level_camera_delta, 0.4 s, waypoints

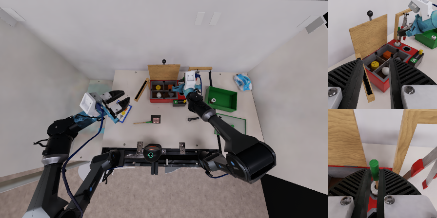R 131 551 346, -7 57 82, 100 0 9, 9. L -177 424 183, 70 28 66, 69 1 -73, 32. Camera 691, 1 96 28, 100 -1 0

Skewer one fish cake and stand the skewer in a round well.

R500502499500500500519 L500500500500500500501
